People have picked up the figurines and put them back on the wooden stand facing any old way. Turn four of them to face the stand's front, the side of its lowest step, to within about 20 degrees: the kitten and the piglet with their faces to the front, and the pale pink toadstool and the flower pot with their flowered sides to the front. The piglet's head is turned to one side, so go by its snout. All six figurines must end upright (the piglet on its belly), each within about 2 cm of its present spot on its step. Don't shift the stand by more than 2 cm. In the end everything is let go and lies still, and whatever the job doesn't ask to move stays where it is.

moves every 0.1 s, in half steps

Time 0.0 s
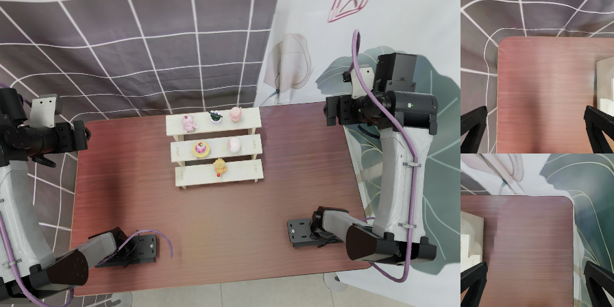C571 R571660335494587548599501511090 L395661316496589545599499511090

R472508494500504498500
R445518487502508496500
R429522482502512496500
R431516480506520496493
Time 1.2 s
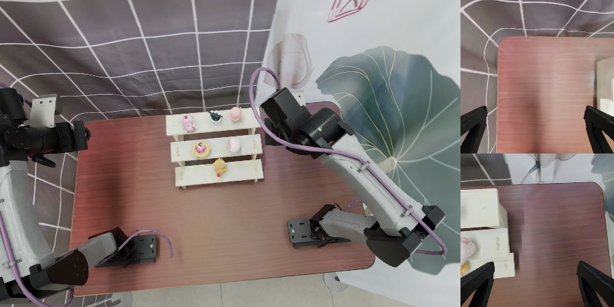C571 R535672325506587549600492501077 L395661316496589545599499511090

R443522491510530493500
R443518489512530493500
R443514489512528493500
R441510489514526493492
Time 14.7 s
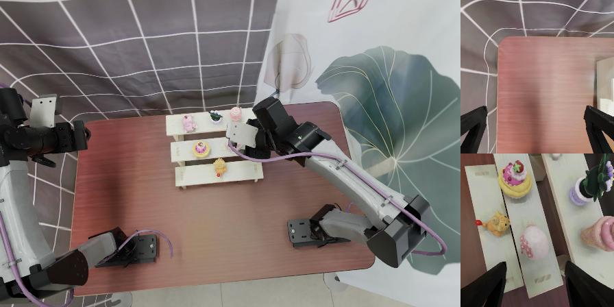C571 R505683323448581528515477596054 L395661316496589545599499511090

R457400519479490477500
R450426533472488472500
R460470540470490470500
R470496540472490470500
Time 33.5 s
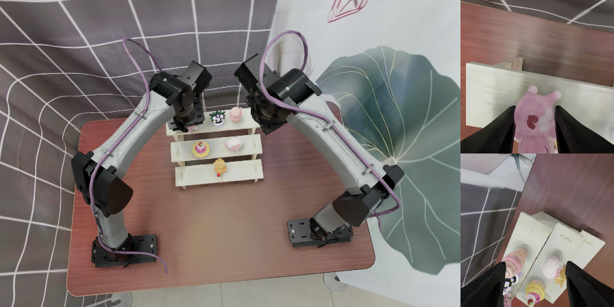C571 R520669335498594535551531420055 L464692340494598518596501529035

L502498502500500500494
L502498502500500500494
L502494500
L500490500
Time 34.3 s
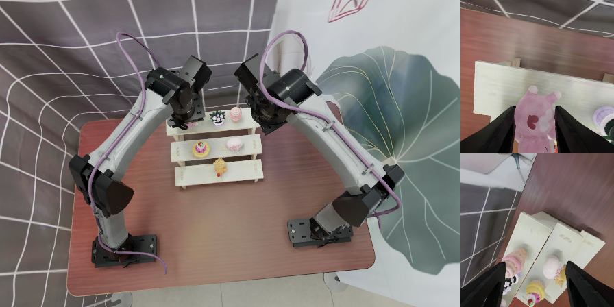C571 R520669335498594535551531420055 L465686340496598521596498528035

L512522493488538507490
L506528496484578509504
L504528498482612507500
L504528498482630507500
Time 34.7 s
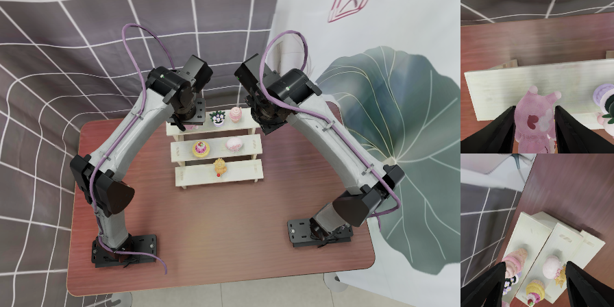C571 R520669335498594535551531420055 L467686339500598518600501494035

L504526498484640505500
L508524496486646501500
L512524495490648497500
L514524497494650494500
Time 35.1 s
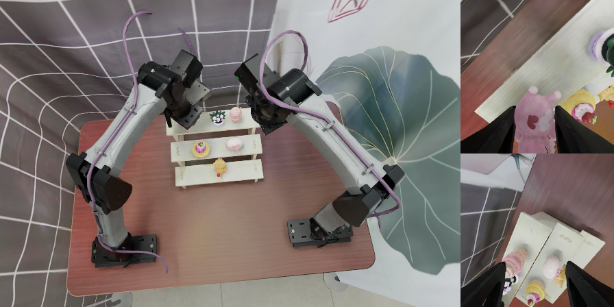C571 R520669335498594535551531420055 L466686339507599512580502441035

L514524497499650490500
L516522497503650488500
L516528497501610488500
L516534497497570490500
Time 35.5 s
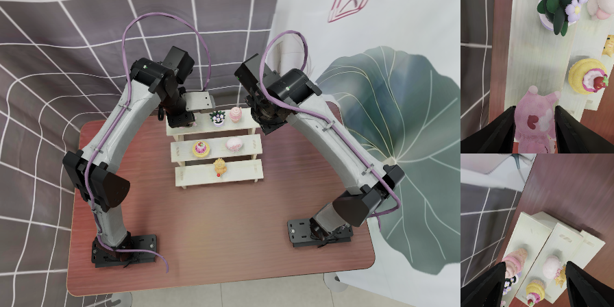C571 R520669335498594535551531420055 L466686339516599506523502403035

L518540497496538492500
L516546497492520494500
L514542499492510496500
L512532501494506494500
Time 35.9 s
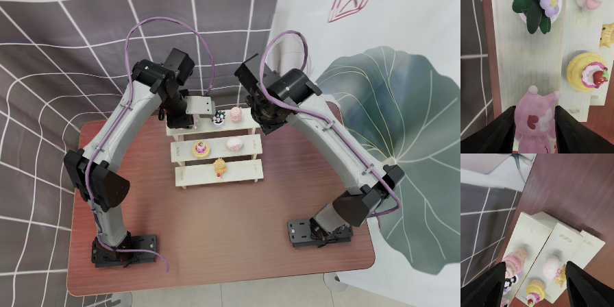C571 R520669335498594535551531420055 L466688339517598504512502401035

L512530501494504494500
L512530499492504494500
L512526499492502494500
L512526499492502494500
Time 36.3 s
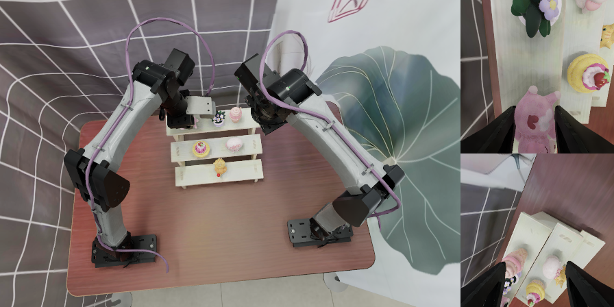C571 R520669335498594535551531420055 L467689339518598503511501401035

L508526500492502496500
L506522500494500498500
L502512500
hold
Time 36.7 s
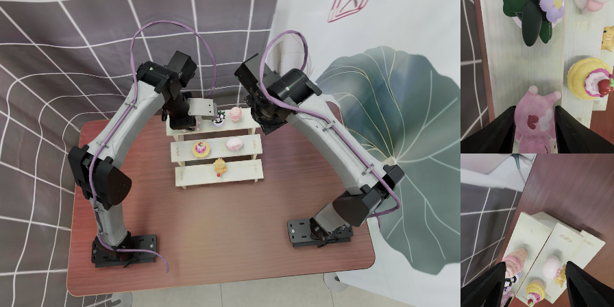C571 R520669335498594535550531420055 L468692339519598500510498401035

hold
hold
R530498498 L500498500500500500520
R560496499 L500498500500500500520
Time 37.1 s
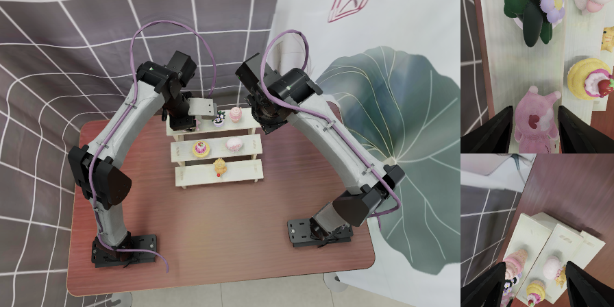C571 R521669336498594534549531419055 L468692339519598500510498401047

R576494496 L500498500500500500513
R583492487 L496488498
R581494485502492500500 L494478498
R575500486502490500500 L494472498
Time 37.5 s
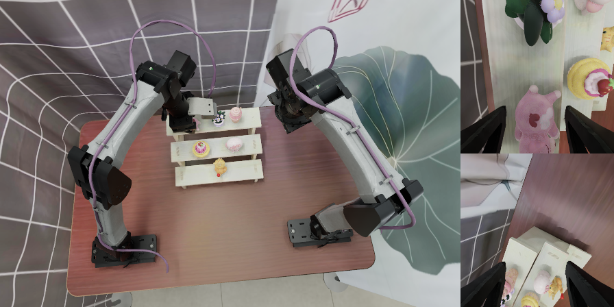C571 R536669336500594534546530417055 L467691339520598501511498401054

R545502489502488500500 L490450501504500500500
R516502493502488502500 L486436497
R496500494502488502500 L501434476506492502500
R494500494502490502500 L513442453508484504500
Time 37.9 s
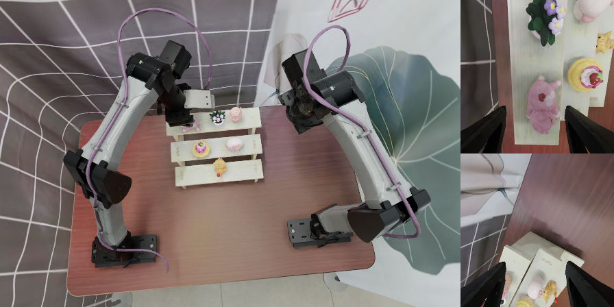C571 R541669336499594534548530417055 L467683340522597505512503401054

R496500494502492502500 L530466430507476510500
R498502494 L543464419511472511500
R498500496 L550462425515466511500
R498496496 L528468456515468509500
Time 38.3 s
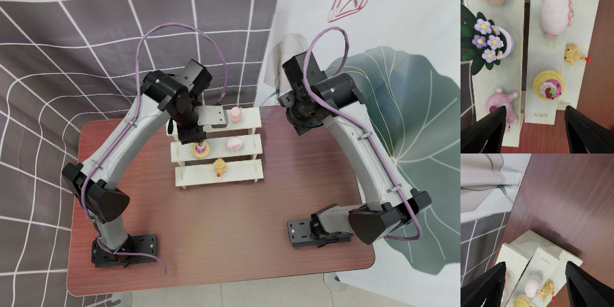C571 R540670335498594534550530419055 L475681327516599505519502402054

R498496500 L524484465515464509500
L526500460515462509500
L533506450517460511500
L528492462516470505500
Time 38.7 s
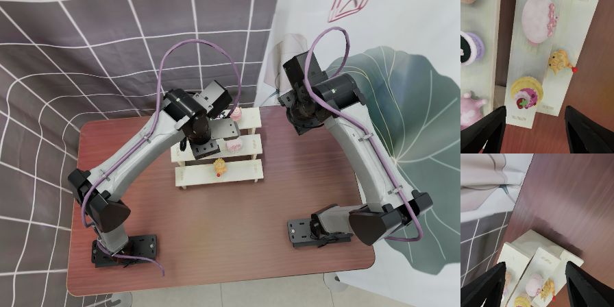C571 R540669335497594535550531419055 L482685317507599509532506405054

L525502475520468503500
L519518481522464505500
L517532477522462507500
L521518483522470503500
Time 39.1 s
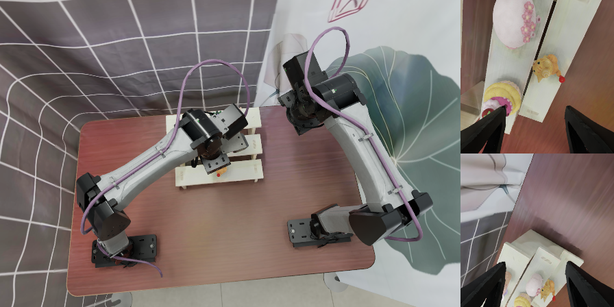C571 R540669335497594535550531419055 L486692311500599513543511410054

L516514495522472499500
L508510508522472499500
L503510510522474499500
L503506510520478499500
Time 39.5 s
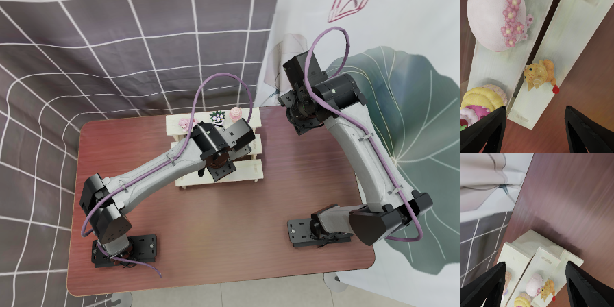C571 R540669335497594535550531419055 L487698309497599517552516416054

L504502506518484499500
L504498506518486499500
L502498508516488499500
L502498506516490501500
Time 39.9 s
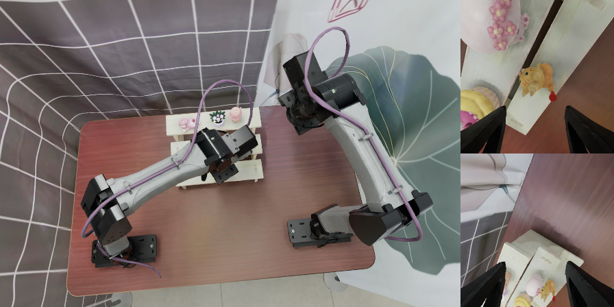C571 R540669335497594535550531419055 L488701309496598519556518419054

L500498506514490501500
L500500506514490501500
L498498506514452491500
L498492506515412481500
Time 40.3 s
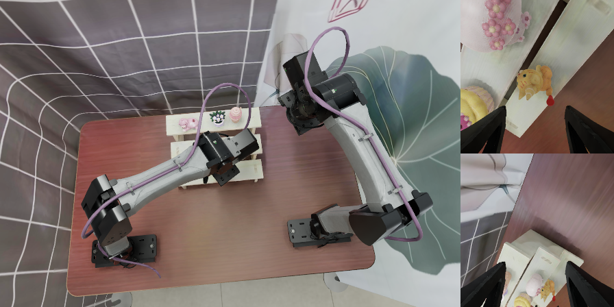C571 R540669335497594535550531419055 L488703309495598521565519427054

L498488508514382473500
L496488508516366469500
L496488508516358467500
L496488508516354465500
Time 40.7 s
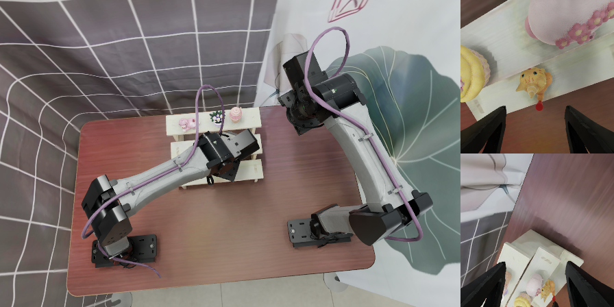C571 R540669335497594535550531419055 L489703309496598521595511470054

L496488508515392475500
L494488506511432487500
L494488506510464495500
L494488506510480499500
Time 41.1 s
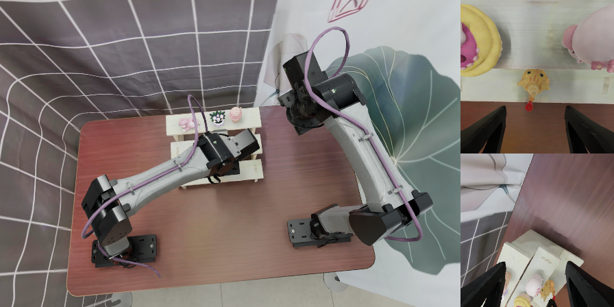C571 R540669335497594535550531419055 L489703309496597522599501513054

L494488506510490501500
L494488506510494503500
L494488506508498504500
L496490504506498502500
